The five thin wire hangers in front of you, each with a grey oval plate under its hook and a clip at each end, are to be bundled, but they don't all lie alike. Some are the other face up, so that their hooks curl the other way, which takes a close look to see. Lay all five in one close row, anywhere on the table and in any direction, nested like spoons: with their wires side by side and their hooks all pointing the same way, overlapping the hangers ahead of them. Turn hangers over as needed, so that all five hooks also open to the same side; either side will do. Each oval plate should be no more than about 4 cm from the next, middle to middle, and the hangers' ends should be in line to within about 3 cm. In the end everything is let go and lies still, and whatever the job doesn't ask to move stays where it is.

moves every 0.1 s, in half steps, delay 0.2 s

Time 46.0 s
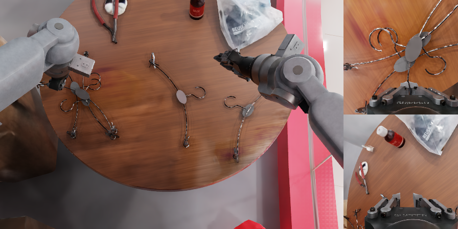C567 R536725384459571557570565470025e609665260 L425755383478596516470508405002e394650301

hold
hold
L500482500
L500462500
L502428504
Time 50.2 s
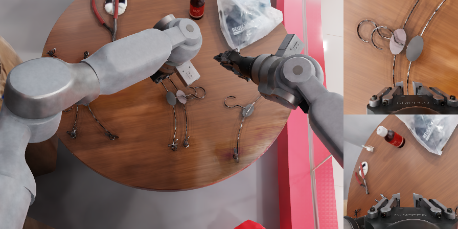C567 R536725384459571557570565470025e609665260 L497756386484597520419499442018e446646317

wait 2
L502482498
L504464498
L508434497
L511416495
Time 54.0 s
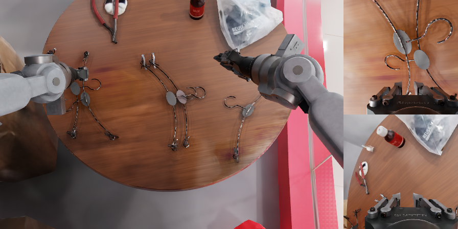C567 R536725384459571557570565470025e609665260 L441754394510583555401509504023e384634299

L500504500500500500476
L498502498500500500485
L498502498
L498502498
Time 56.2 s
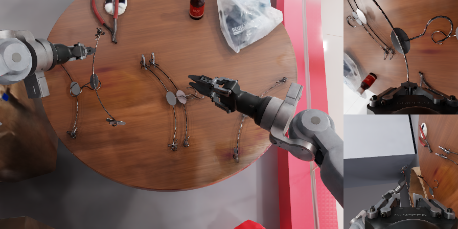C567 R513705355415511551502599483025e613675238 L460719391552567553416551518002e371627286

R457476443501494544500 L576446493505514441498
R473486465501496528500e493506505 L577450490503514441498
R486496482500498514500e506488517 L577450490503516443498
R498500496 L576450493505516443498e540566529
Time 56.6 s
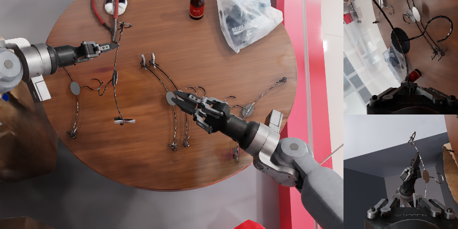C567 R504699344413483547472595484025e610680235 L477708387581536545449581527002e373634287

L576452493503514441498e552576532
L568458494501512445498
Re513478521 L562460496502512453498
Re515474524 L538472501502508469498
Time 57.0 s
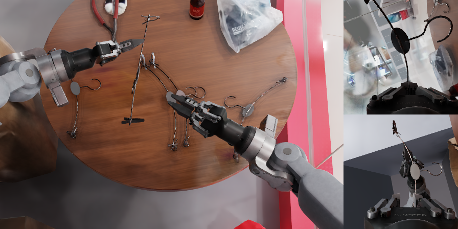C567 R504699343414481547471594484025e611679237 L492699384593503536485593532002e380644292

L519486506502502484498
L501492508501500494498
L501494506
L500492504
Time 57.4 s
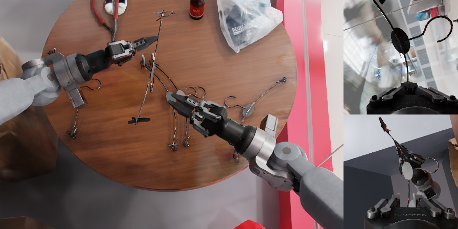C567 R504699343414481547471594484025e612676239 L499694383594484531505594533002e389652296

L502492504
L504492501
L504492501
L502492502
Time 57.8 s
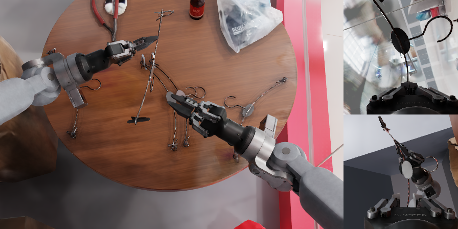C567 R504699343414481547471594484025e612676239 L499694383594484531505594533002e389652297

L502494502
hold
hold
hold
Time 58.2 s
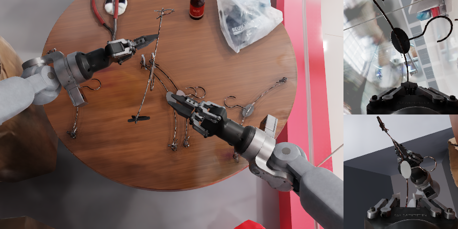C567 R504699343414481547471594484025e612676239 L499694383594484531505594534002e389652297

hold
R498502496
R495502495
R474498501
R453496508498502500500e489502526
R435490514e480506535
R432488517
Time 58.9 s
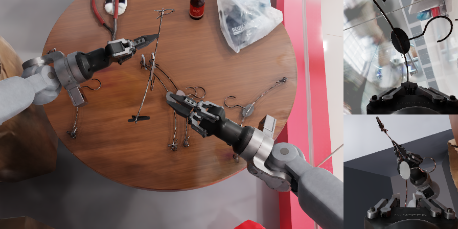C567 R502699344414482548471594484025e611677240 L499693383594484531505594534002e389652297

R442488521
R456490520
R473496513
R483498508
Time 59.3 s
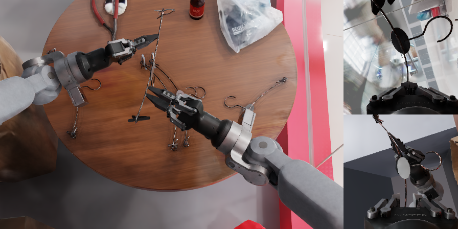C567 R489697349414482548471594484025e607678247 L499693383594484531505594534002e389652297

R492500503500502500476
R496500500500502500476
R496500497500500500483e503492508
R496500499e503490510
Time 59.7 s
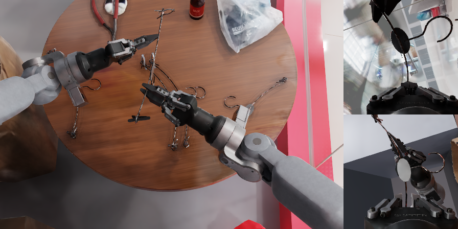C567 R488696350415482549471594484010e605679248 L499693383594484531505594534002e389652297

R498500498
R498500498
hold
hold
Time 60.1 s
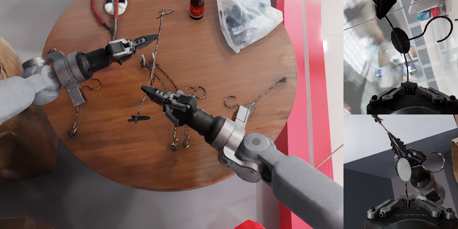C567 R488696350415482549471594484003e605678249 L499694383594484531505594534002e389652297

L498500500500500500523
L498500498500500500523
L483504494500500500519
L467508490500498500506
R511500495 L439516483
R525504487 L426522473
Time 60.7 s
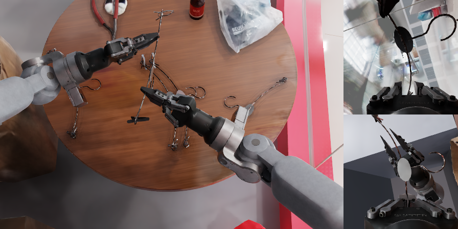C567 R487697350415482549471594484003e606678249 L496693383593483531506594534024e387651295

R530510484500500496499 L432522468488500503500
R529514486499498494498 L447518466478500505500
R515520494502494480499e527466507 L473508459463502507500
R509528505502492464498e529454521 L490506455449502508500
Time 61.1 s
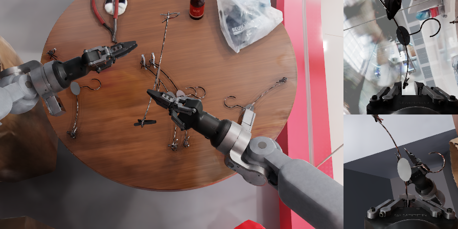C567 R492698347414483548472595484003e609675248 L483696378593487533504596528024e380647289

R508528513504488451498 L500496452449502508500
R510530515506486447499 L504496449453502508500
R510534515505486443498 L504496463468502504500
R510534515505484441498 L503498475484502502500
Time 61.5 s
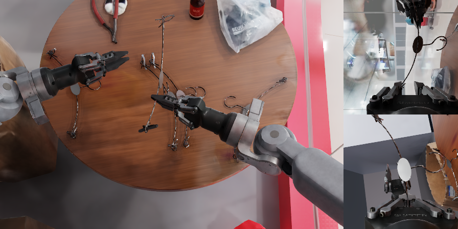C567 R493706348410512541505599484003e613666252 L480697370593506535497600492024e371639282

R508532515505484441498 L502504488492502501500
R506532517505484441498 L497504494
R504532514505484443498 L498504498
R504532514505484443498 L498504500
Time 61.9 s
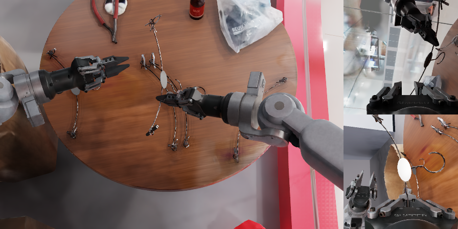C567 R496715351419549532548587488003e614656261 L481696367594508534497599485024e369636280

R504534514505484441498 L498504500
R504534514505484441498 L498504500
R506536517505484441498 L498504500
R508538517505484441498
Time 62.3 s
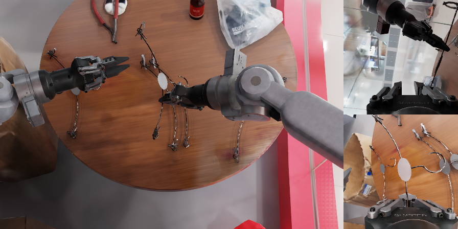C567 R497722353443578526580560497003e606647274 L481696367594508534497599485024e369636280

R506536517503484443498
R506534515503486445498
R504536514503490461498
R501538510501494476498e447482531
